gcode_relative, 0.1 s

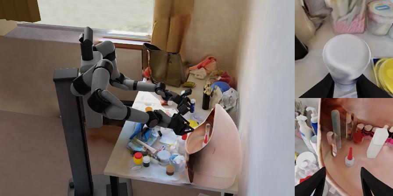R 476 -314 251, 88 16 -44, 18 -98 -1, 50. L 604 84 64, 80 -33 -50, -38 -92 0, 29. Camera 97 -1530 1287, 11 82 -56, 99 -13 0

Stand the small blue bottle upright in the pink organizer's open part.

T1 G91 G1 X-1.5 Y3.7 Z0.5 A-0.5 B0.2 C1.0 S50.5
T2 G91 G1 X-1.8 Y-0.6 Z3.6 A0.1 B0.1 C-0.6 S18.3
